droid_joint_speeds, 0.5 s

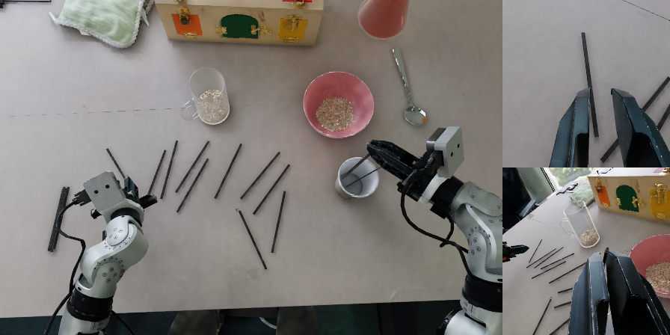R joints -37 -62 -6 5 66 54 43, 347 -170 217, 59 78 -23, 67 -63 -39, 2. L joints -14 42 0 -21 -85 38 65, 315 253 48, 71 29 -64, 46 -88 12, 16. Camera 158 2 860, 23 2 -97, 4 -100 -1

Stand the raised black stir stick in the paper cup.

[0.16, -0.01, -0.06, -0.03, -0.11, -0.20, 0.05, 1.00, -0.15, -0.12, -0.10, 0.19, 0.09, -0.05, 0.19, 0.79]
